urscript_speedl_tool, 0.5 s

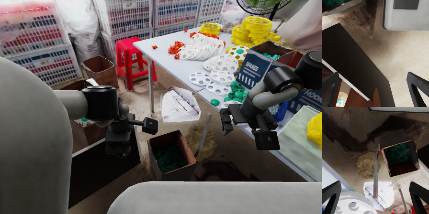R 242 402 285, 1 100 1, -100 1 -2, 89. L -116 458 276, 0 100 -3, 0 -3 -100, 89. Base. Camera 468, 0 72 70, 100 0 0

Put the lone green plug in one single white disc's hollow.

speedl(in_tool([0.000, 0.000, 0.000, 0.00, 0.00, 0.00]), a=5) # right
rq_move(2) # right
speedl(in_tool([0.000, 0.000, 0.000, 0.00, 0.00, 0.00]), a=5) # left
rq_move(3) # left
set_base([0.048, 0.011, 0.022])
